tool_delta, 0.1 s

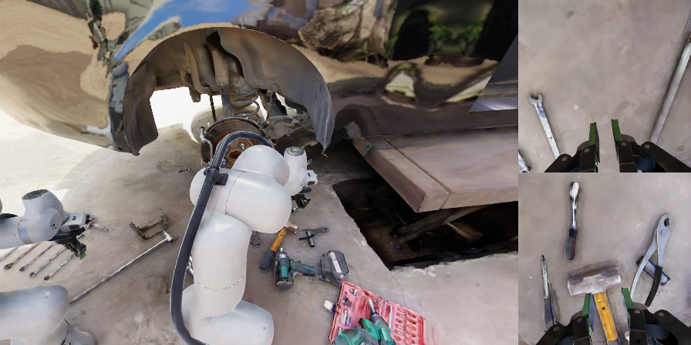R 168 810 787, 10 99 13, 81 -1 -59, 38. L -756 892 588, -1 100 -1, 92 0 -39, 20. Camera 980, 0 61 79, 100 0 0

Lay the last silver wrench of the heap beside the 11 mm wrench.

R500500500500500500499 L536558498500500504499
